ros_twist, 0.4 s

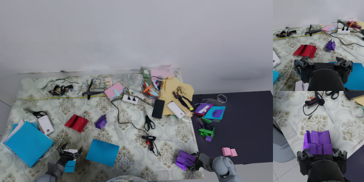R 188 -412 114, 22 30 -93, 82 -57 0, 85. L 305 344 212, 79 -22 -57, -27 -96 0, 102. Camera 79 -47 1321, 48 -2 -88, -4 -100 0

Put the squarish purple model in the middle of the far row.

right_twist: {linear: {x: 0.002, y: -0.004, z: 0.015}, angular: {x: 0.00, y: 0.00, z: -0.02}}
right_gripper: {position: 0.077}
left_twist: {linear: {x: 0.000, y: 0.000, z: 0.000}, angular: {x: 0.00, y: 0.00, z: 0.00}}
left_gripper: {position: 0.102}
